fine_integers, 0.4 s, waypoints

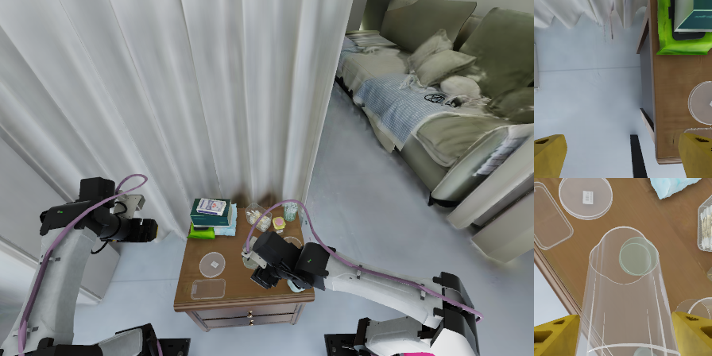R 193 -15 167, 41 40 -82, 84 -51 17, 59. L 263 352 238, 41 0 -91, 0 -100 0, 73. Camera -89 -11 822, 70 -3 -71, -2 -100 2
19328,-1544,16709,-24578,-14800,-8828,5879,26300,35188,23771,-30686,82,-6666,7322

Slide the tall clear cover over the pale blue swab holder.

18468,-14325,17083,-27196,-18007,1842,4498,26266,35126,23714,-30720,82,-6608,7336
